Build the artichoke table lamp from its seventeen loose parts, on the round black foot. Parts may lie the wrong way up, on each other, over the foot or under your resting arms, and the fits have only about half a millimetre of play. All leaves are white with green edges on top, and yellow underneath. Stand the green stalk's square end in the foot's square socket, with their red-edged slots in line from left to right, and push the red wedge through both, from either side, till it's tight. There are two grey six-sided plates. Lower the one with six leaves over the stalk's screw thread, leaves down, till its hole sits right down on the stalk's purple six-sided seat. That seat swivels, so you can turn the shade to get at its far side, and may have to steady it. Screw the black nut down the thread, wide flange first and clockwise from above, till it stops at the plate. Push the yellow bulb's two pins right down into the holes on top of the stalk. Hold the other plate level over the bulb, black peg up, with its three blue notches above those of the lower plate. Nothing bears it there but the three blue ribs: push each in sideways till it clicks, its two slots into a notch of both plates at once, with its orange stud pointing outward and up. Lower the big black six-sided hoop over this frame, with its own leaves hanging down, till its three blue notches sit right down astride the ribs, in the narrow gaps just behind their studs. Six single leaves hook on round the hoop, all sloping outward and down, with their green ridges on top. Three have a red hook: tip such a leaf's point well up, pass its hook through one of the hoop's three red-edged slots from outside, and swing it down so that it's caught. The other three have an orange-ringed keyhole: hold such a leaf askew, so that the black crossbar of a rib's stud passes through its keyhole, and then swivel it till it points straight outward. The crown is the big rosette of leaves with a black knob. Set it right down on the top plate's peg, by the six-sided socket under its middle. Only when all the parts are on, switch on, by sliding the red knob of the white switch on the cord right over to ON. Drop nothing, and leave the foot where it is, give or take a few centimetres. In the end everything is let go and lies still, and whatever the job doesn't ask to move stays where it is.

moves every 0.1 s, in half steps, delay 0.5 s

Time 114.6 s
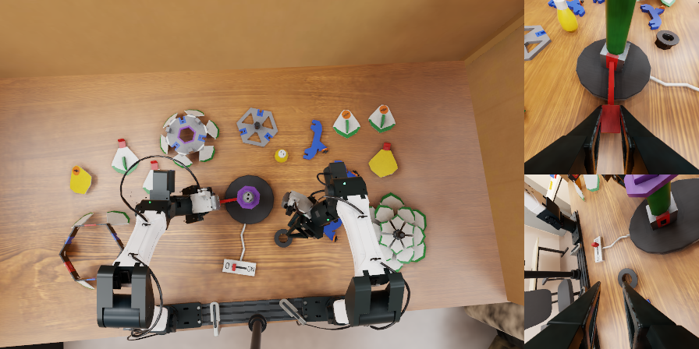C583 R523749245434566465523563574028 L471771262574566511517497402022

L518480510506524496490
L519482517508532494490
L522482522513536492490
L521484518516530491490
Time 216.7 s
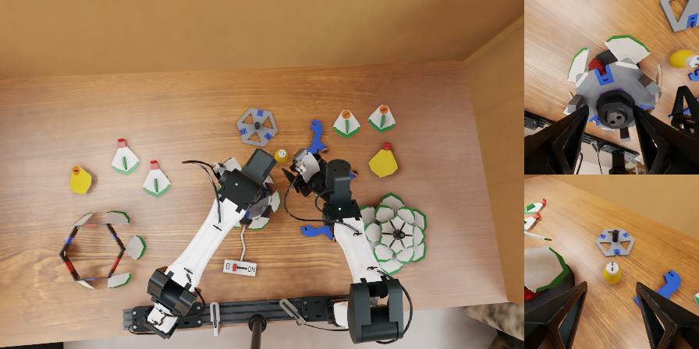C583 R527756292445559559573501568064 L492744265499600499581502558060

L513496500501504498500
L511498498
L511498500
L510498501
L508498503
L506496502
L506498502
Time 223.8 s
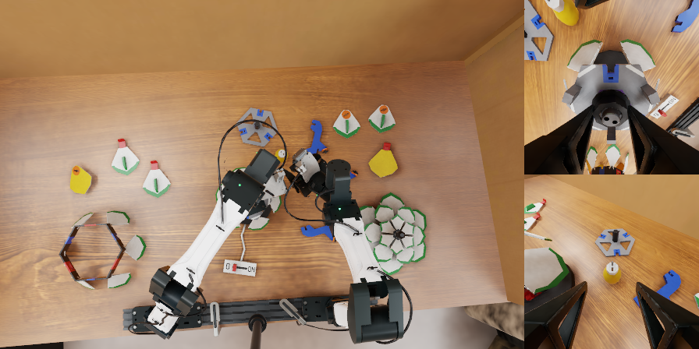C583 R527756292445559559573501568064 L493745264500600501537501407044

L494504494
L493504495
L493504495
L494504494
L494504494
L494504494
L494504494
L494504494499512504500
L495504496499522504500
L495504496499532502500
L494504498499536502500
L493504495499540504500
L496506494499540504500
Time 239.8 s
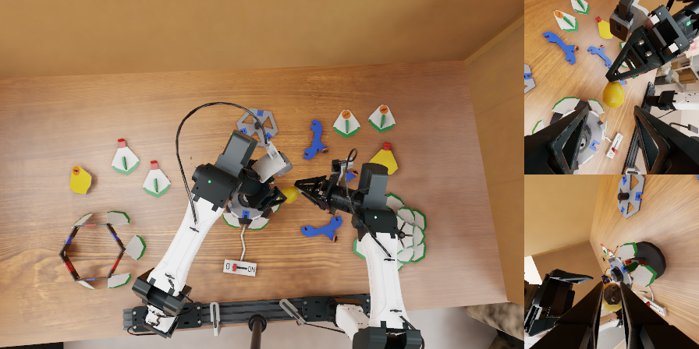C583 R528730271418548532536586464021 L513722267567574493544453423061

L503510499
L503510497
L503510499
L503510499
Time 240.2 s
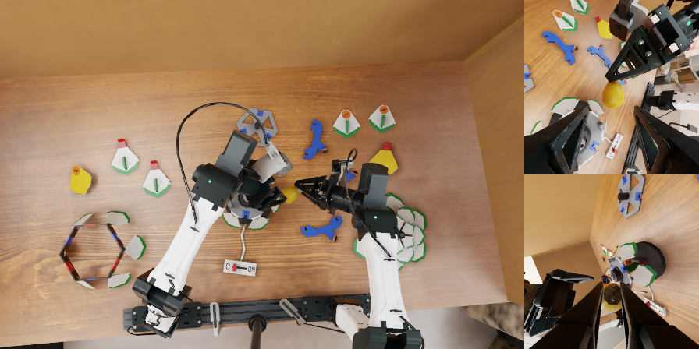C583 R528730271418548532536586463021 L514722267567574492543453423061

L503508499
L503508499
L503508499
L503508499
L503508499
L503508499
L503510499
L500510500
L500510500
L500510500
L500510500
L501508503
L501506503
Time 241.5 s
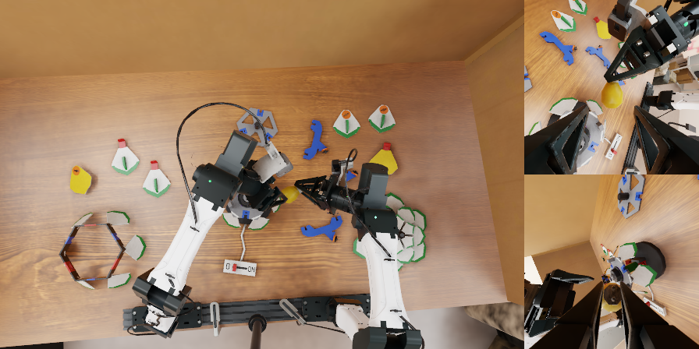C583 R528730271418548532536586463021 L514722267568573491542452423061

L501506503
L501506503
L501506503
L501506503
L501506503
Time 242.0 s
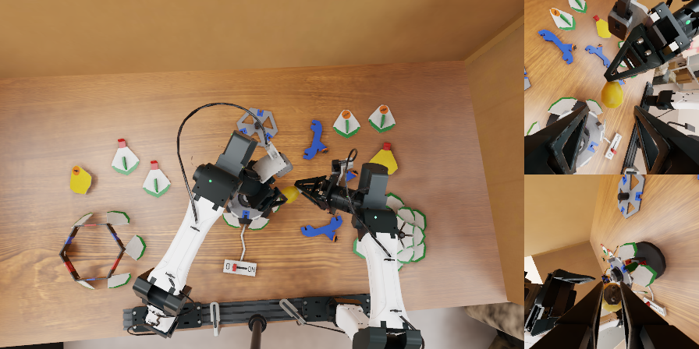C583 R528730271418548532536586463021 L514722267568573491542451424061

L501506503
L501506503
L499506502
L500504500
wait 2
L511518498
L521530495
L525534488
L522524486497500503500
L514514490
L508512494
L505514498
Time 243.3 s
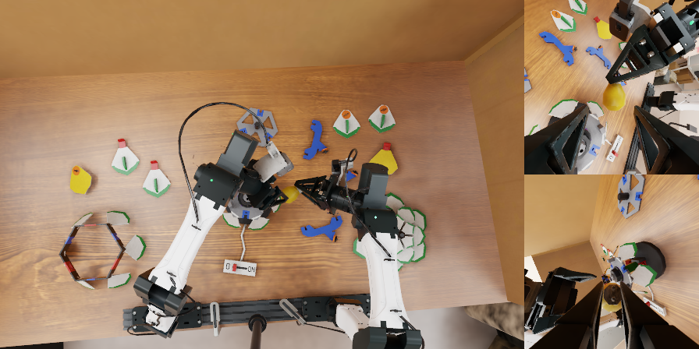C583 R528730271418548532536586463021 L516725268568573491542452423061

L507512498
L507510498
L508512496
L505512498500498506500
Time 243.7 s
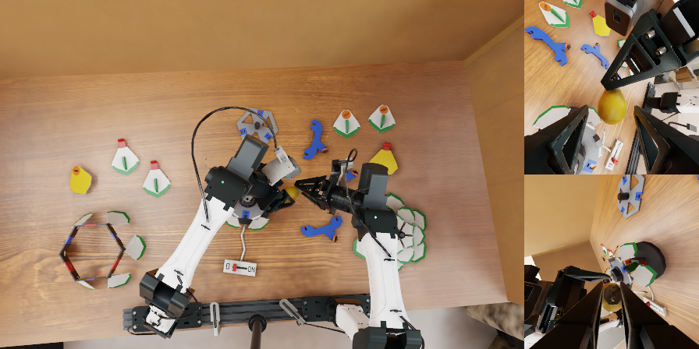C583 R528730271418548532536586463021 L520729266568573489541451423061

L500508500500496506500
L497504503501496504500
L496504505502496505500
L496504505
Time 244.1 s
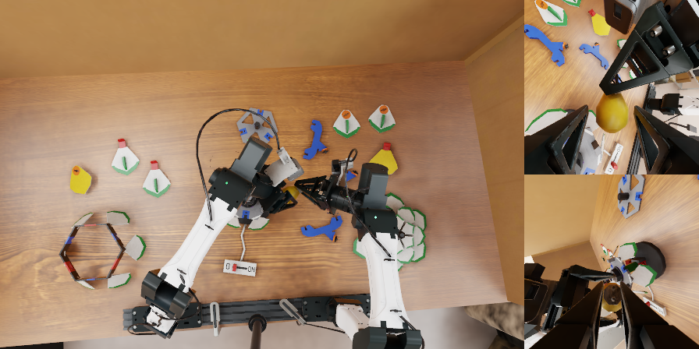C583 R528730271418548532536586463021 L522731265568572489540450423061

L494504504
L495504502
L495504502
L495504502
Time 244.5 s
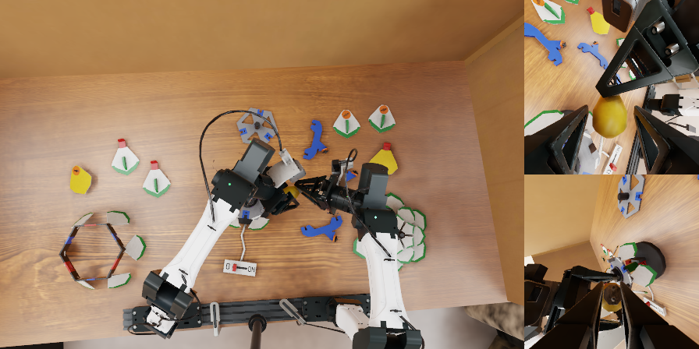C583 R528730271418548532536586463021 L522732264568572489541450424061

L495502502
L495502502
L495502502
L495502502
L497502503
L497502503
L497500503
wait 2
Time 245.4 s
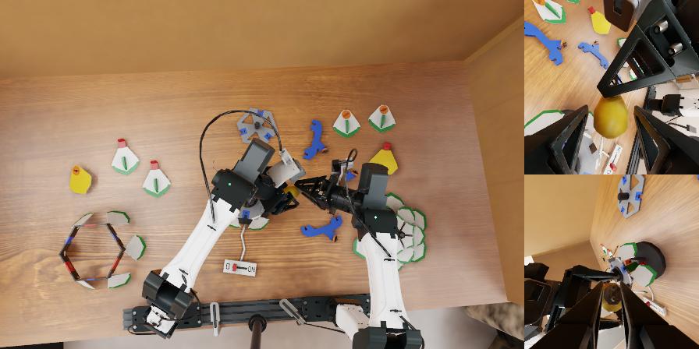C583 R528730271418548532536586463021 L522732265568573489541450424061

hold
hold
hold
L498498499500500500460
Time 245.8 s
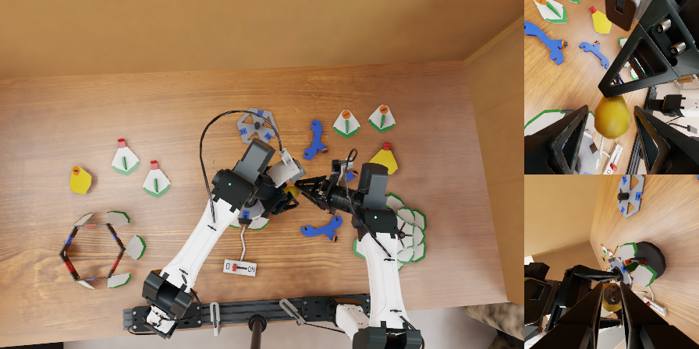C583 R528730271418548532536586463021 L522732265567573489542450424061

L500496500500500500460
L497498501502500501460
L497498503501500503462
L497498503501500503462
L496498505502500501462
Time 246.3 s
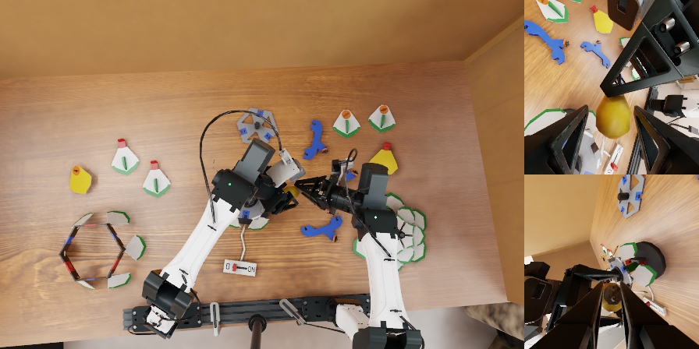C583 R528730272418548532536586464021 L522732265567573489542451424042

L496498505
L497498503
hold
L497498503
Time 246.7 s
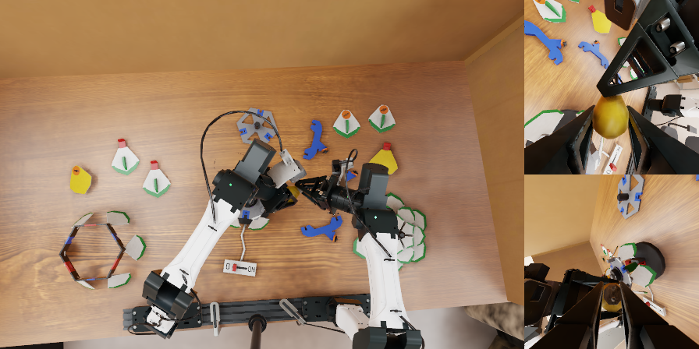C583 R529730271418548532536586463021 L522732264567573489542450424040

L497498503
L497498503
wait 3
R498500499500500500516
R497500501500500500516
R499500502500500500513
L504494501
R516496497 L504494501
R529488491 L504494501
R541476491506500496500 L504494501
R548462496515498494500 L504494501
R544462501519498494500 L504482501
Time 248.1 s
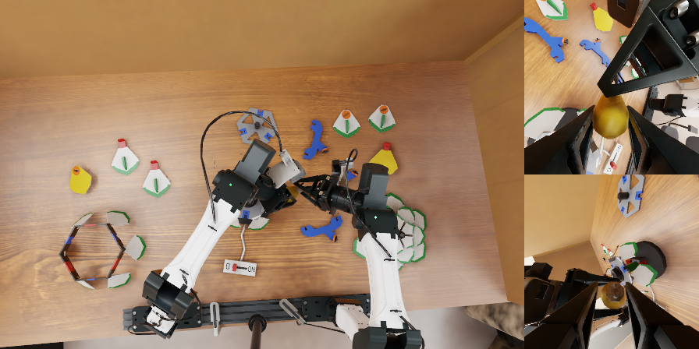C583 R528730271418547532535586463036 L522733264566575489543451424040

R535466502521496495500 L503468499
R527472503517496493500 L496446501487492495490
R521474505517496493500 L491434501476482496490
R519478507515496493500 L482444504456466493490
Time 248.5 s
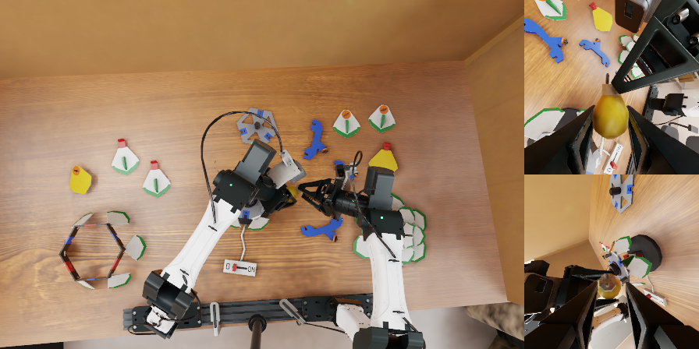C583 R533729267417548529533583455036 L522733264566575489543451424040

R519482507513496494500 L473458505439452492490
R519484507513496494500 L466470505426444493490
R518486508512498496500 L468474501420442493490
R514492509510498495500 L470470500420440493490
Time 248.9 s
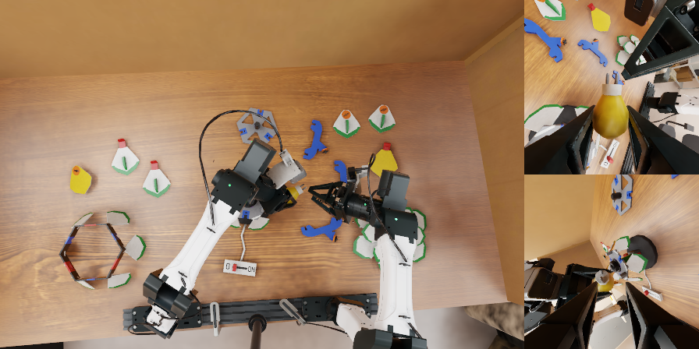C583 R537726266418548530533584457036 L521728263565575488544449426040

R509494510508498496500 L471468498418440493490
R507494511508498496500 L468466495416440492490
R507496511508498496500 L465466492416440492490
R507496511508498496500 L462466487413440493490
